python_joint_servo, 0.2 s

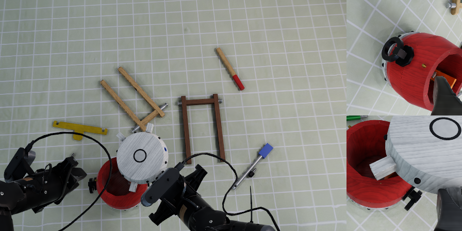R joints 75 88 -57 -60 36 69, 216 53 159, 62 40 -68, 67 -72 19, 12. L joints 18 59 -41 -38 65 -8, 224 238 167, 38 -46 -80, 51 -62 60, 24. Camera -5 42 1074, 37 -2 -93, -4 -100 0
right.servo_j([1.302, 1.530, -0.987, -1.043, 0.623, 1.207])
right.gripper.move(0.012)
left.servo_j([0.316, 1.036, -0.721, -0.665, 1.133, -0.139])
left.gripper.move(0.024)

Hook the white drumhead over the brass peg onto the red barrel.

right.servo_j([1.412, 1.678, -1.165, -0.980, 0.787, 1.259])
right.gripper.move(0.000)
left.servo_j([0.373, 1.005, -0.686, -0.664, 1.114, 0.027])
left.gripper.move(0.025)
